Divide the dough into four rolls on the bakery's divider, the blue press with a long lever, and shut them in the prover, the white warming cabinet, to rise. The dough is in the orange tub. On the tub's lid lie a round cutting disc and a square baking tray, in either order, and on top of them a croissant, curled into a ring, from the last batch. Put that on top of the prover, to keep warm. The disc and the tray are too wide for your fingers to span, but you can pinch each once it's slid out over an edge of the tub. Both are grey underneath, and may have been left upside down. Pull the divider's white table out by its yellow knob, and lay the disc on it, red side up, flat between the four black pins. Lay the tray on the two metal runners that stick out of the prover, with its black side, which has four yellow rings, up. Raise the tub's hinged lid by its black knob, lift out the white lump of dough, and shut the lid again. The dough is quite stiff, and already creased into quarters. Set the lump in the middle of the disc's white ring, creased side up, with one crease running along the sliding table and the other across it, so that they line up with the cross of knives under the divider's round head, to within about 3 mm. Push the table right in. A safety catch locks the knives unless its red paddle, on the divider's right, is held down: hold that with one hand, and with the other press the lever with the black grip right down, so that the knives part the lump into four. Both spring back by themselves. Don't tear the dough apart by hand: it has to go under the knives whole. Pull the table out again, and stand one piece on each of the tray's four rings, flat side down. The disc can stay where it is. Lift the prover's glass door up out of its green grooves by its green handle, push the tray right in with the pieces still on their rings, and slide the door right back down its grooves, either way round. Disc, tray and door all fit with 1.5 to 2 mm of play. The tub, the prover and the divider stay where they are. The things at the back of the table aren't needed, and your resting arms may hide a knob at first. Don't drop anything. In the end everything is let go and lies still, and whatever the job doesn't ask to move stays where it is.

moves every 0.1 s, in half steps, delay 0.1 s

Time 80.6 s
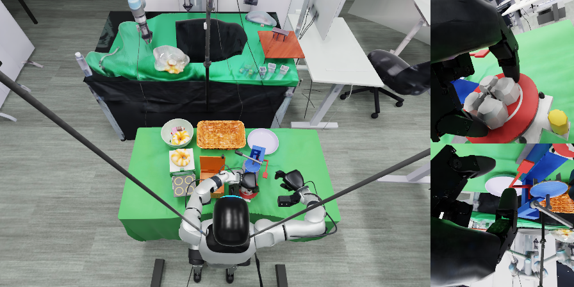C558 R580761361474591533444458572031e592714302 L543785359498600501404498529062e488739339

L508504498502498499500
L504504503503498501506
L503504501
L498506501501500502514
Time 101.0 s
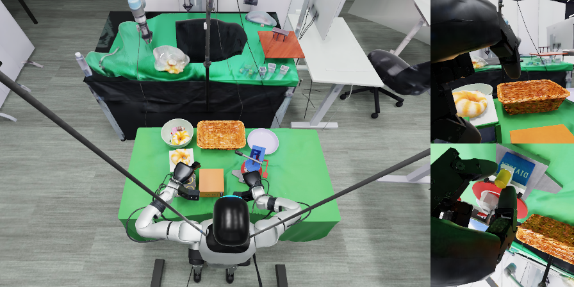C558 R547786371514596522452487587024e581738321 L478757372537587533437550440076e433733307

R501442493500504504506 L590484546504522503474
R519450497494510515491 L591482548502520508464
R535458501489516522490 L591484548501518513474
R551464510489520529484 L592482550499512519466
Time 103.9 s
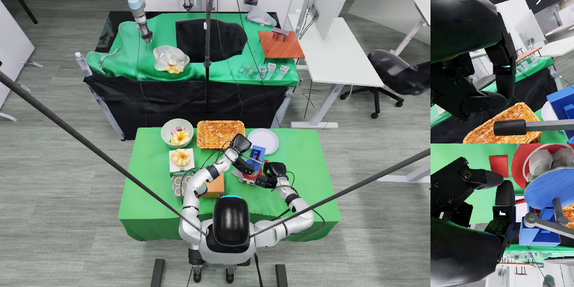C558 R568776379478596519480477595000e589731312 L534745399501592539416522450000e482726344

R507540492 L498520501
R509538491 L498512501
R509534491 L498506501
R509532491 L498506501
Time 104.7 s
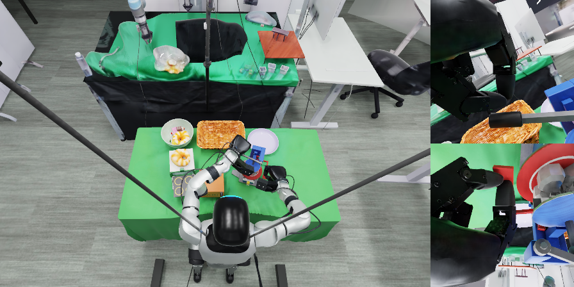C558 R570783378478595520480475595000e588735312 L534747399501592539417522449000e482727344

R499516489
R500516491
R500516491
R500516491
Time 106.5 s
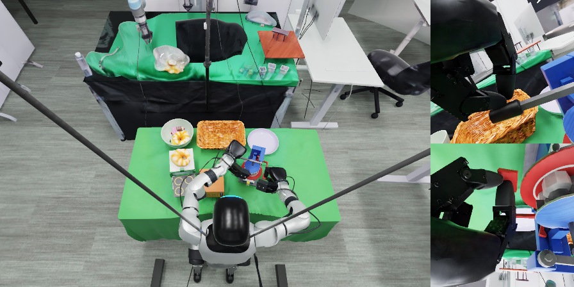C558 R571785377479596518480478595000e587735312 L530760400502592538417523449000e481734342

L495544498
L494544497
L495542496
L497540495
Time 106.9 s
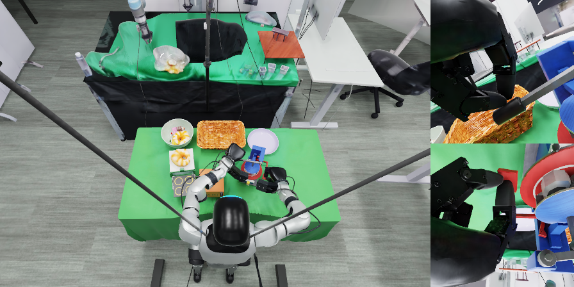C558 R571785377479596518480478595000e587735312 L530768400502592539417523449000e483737341

L497536495
L499530494
L500526496
L500524496
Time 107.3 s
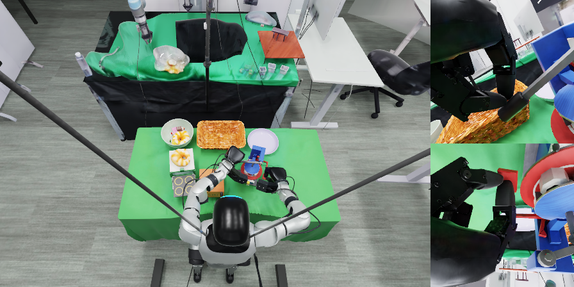C558 R571785377479596518480478595000e587735312 L530772399502592539417523449000e484739340

L500518496
L501516493497500506500
L498516492497500506500
L496516493497500506500
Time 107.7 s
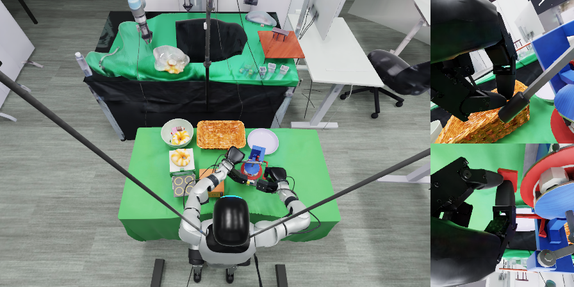C558 R571785377479596518480478595000e587735312 L530773400502591541417524449000e485739340

L500516491496502505500
L500516491496502505500
L500516491496502505500
L500516491496502505500
L500516491496502505500
L500516491495502503500
L499496494495502503500
L496478497495502503500
L502444499
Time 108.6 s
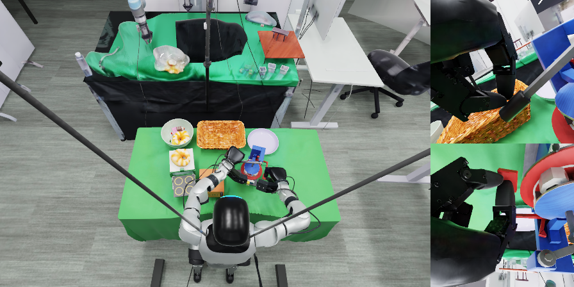C558 R571785377479596518480478595000e587735312 L529772400501592540417523449000e484738340

L510414501
R493486504 L521402497
R488472507 L529404491
R483454510 L530412488
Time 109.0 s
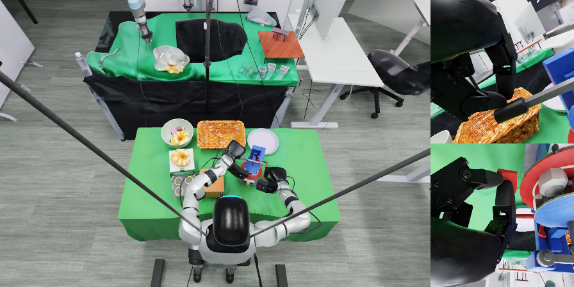C558 R571785377480596517479478595000e588735312 L530759400499592539416521449000e481733343

R479442512 L528418489
R483444511 L517436493
R497448511 L507450496
R502466508 L503470496
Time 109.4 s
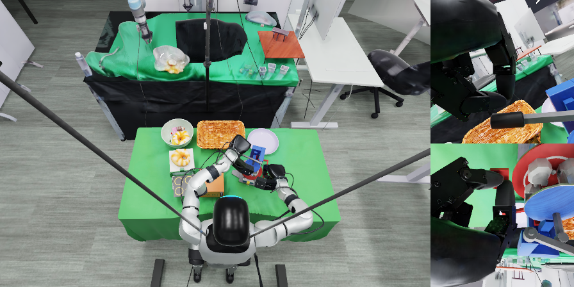C558 R568778377479597516478480595000e589731312 L534746399500592539416521450000e482726344

R503476510505502502500 L502482499
R504484511505502502500 L502490499
R506486510505504502500 L503490501
R509486511504504500500 L503490501
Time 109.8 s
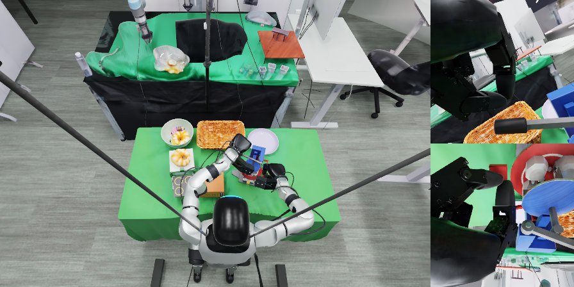C558 R567776377478596515477480595000e589730311 L534744399500592538416521449000e482725344

R509486511504504500500 L503490501
R505488509 L500494500
R506492506
R504496503
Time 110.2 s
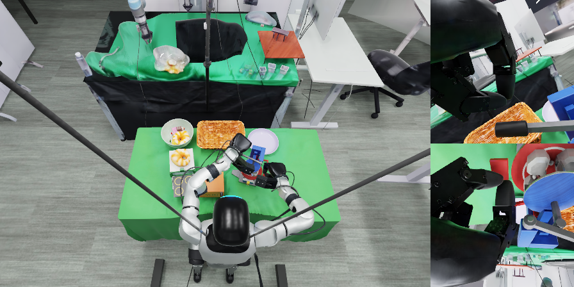C558 R568774378479596517479478595000e589729311 L534743399500592539416521450000e482725344

hold
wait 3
R497498490504496503500
R496498480506492503500
R476502465507474492514
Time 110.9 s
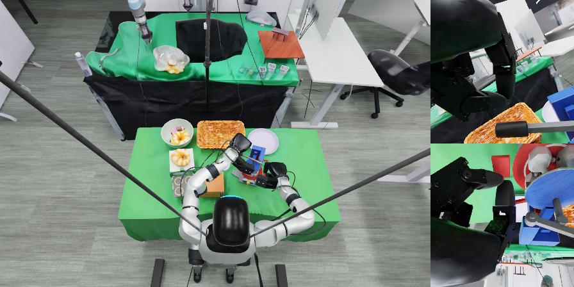C558 R569774378479596519478477595000e590729311 L534743399500592539416521450000e482725344

R454508459505458481514
R430518456506446462528
R415526458506442453525
R421526473507462459522
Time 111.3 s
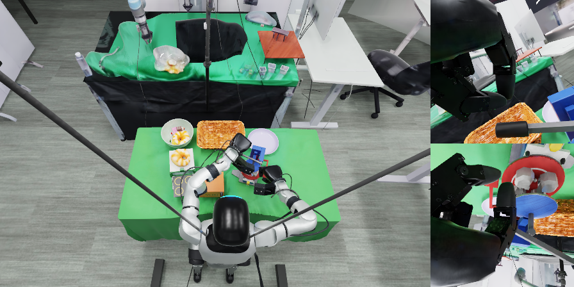C558 R559774371489598519450478584015e590728310 L534743399500592539416521450000e482725344

R434528484506484474516
R453524494503506489511
R464520502501518497508
R476514502499520503507
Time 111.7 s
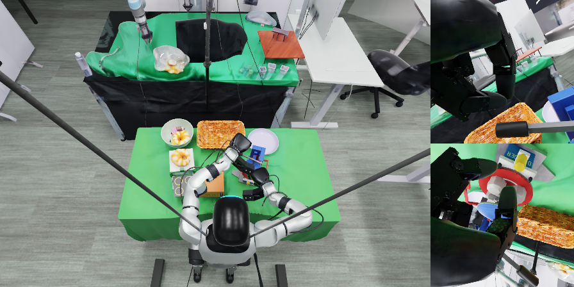C558 R549778370497598520446482582025e588732313 L534743399500592539416521450000e482725344

R484514500497518504506
R494510497499510503505
R494506497499502503505
R494504494498498501505
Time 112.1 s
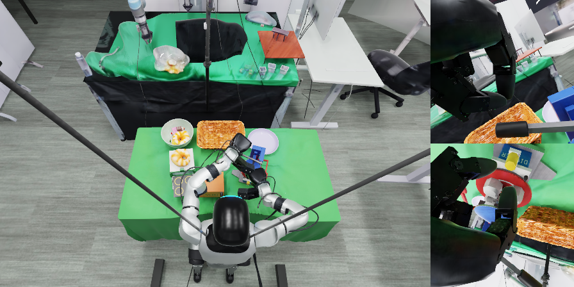C558 R548779371498598520453481586026e586735315 L534743399500592539416521450000e482725344

R493504495
R495504496
R495504496
R495504496
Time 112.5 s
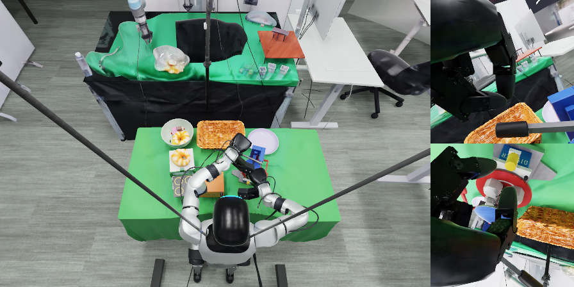C558 R548780370498598520453481586027e586735315 L534743399500592539416521450000e482725344

R495504496
R495502496
hold
hold
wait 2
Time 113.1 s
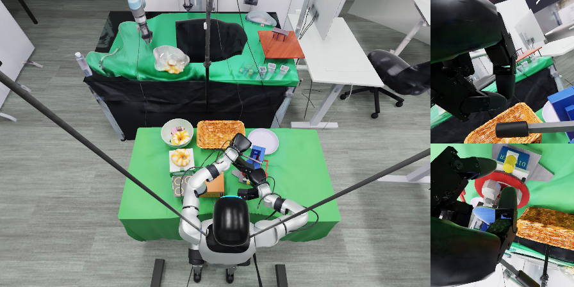C558 R547780370497598519452482586027e586736315 L534743399500592539416521450000e482725344

R497516504
R496530505501500502500
R499538507
R506538506
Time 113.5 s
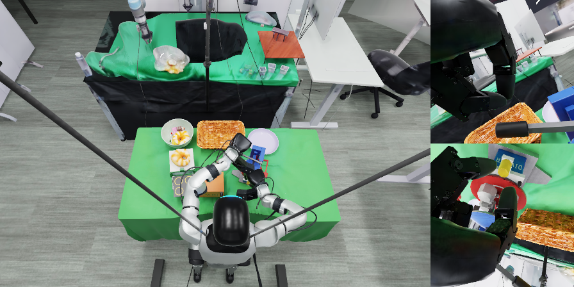C558 R546783370496598519452481586027e585738315 L534743399500592539416521450000e482725344

R506530506
R505524504
R505512504
R504506503
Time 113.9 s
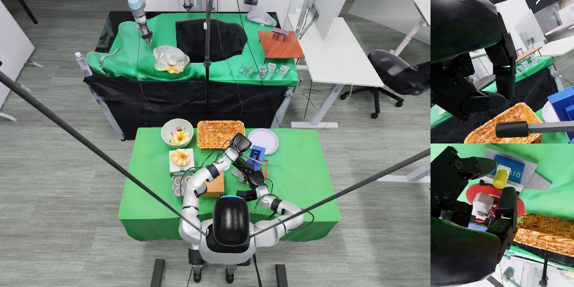C558 R546788371497598520452481586027e584740316 L534743399500592539416521450000e482725344

R503502501500500500479
R503500501500500500479
R503500501500500500486
hold
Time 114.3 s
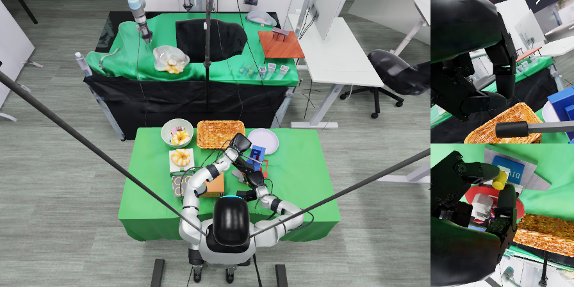C558 R546788371496598520452481586015e583740316 L534743399500592539416521450000e482725344

R497500483497502502500
R492500465492502507500
R483500441484504513504
R478498428480506518500
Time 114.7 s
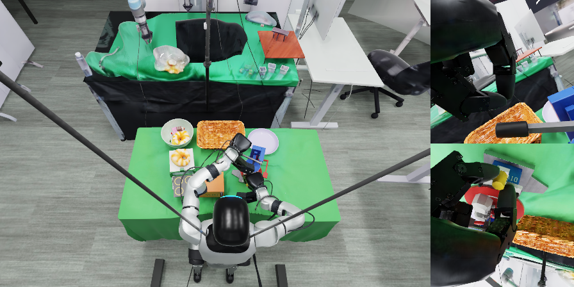C558 R545788367494598518452482586015e584740314 L534743399500592539416521450000e482725344

R475496422478506519490
R476496420478506519504
R478496428481506515500
R479494434483506514500
